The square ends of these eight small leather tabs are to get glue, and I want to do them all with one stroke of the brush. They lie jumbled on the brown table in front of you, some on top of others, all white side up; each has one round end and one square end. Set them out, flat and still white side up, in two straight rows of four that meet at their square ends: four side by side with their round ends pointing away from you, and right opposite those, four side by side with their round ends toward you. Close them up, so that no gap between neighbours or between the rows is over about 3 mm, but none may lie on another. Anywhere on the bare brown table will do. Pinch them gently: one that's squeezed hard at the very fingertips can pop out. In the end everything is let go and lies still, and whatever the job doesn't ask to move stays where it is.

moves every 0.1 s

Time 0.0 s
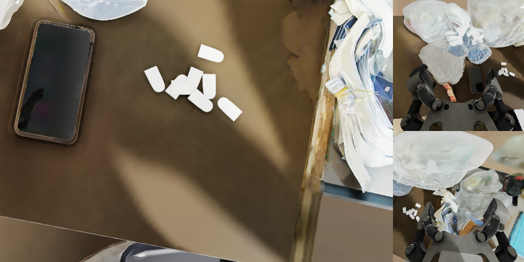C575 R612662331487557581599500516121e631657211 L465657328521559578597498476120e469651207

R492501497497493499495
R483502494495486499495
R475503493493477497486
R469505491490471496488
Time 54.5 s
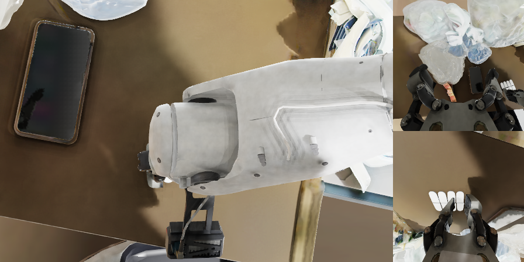C575 R529716280500600501400500495024e587601280 L465657328521559578597498476120e469651207

R499491500
R501491500500511501500
R502493500500522502500
R505495497499533503500
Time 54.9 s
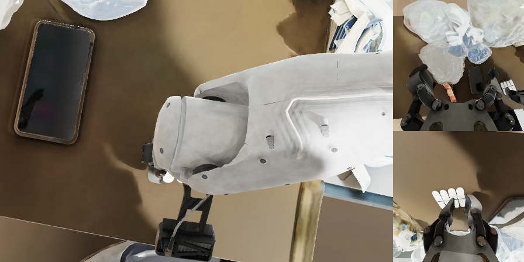C575 R530713280498600502402498519024e591602282 L465657328521559578597498476120e469651207

R504495494500541504500
R505497494501543503500
R505499493501543503500
R506500493501543503500
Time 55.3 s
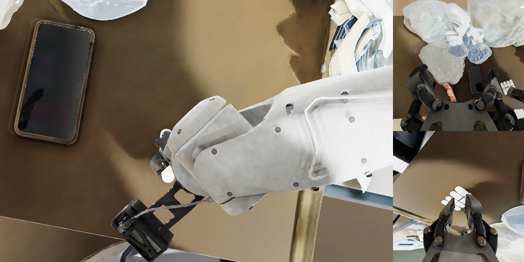C575 R532712279496600508434491574024e599608282 L465657328521559578597498476120e469651207

R507501493501543503500e520529494
R505503493502540502500e516531491
R504506490501538502500
R502506491500528501500
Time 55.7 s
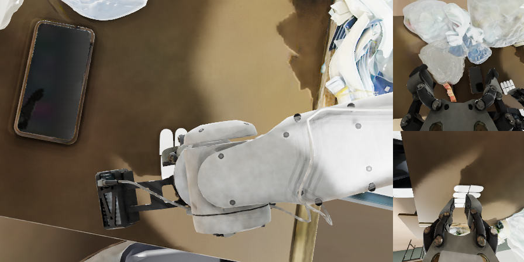C575 R534713277499599514485486598024e604618279 L465657328521559578597498476120e469651207

R503507494499520500500
R502507498500511500500
R501506499
R501503500
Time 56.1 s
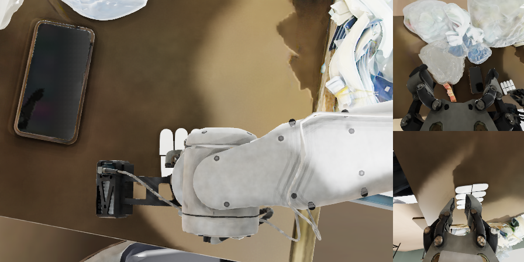C575 R535716276500599514499486599024e604621278 L465657328521559578597498476120e469651207

hold
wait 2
R500503500
R499504501
R500503503
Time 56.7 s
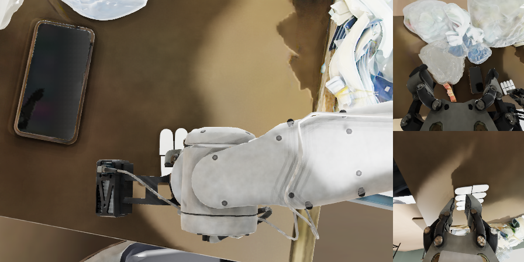C575 R535717277500599514499486599024e604621278 L465657328521559578597498476120e469651207

R500501505
R500500503
R500500503
R501500502
